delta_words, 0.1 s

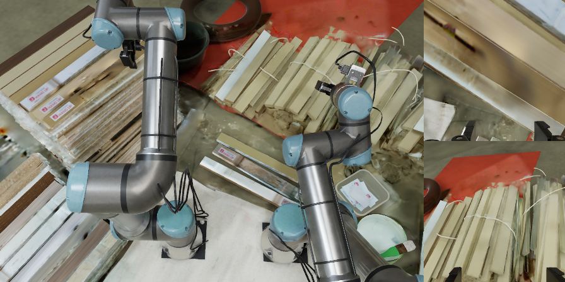R 373 972 801, 15 70 70, 92 15 -36, 88. L -255 898 888, 1 99 13, 13 -13 98, 64. Camera 1418, -2 84 54, 100 2 0

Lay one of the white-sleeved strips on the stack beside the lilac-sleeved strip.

L right 79 down 26 near 50 tipaway 4 cw 28 tipleft 2 open 1
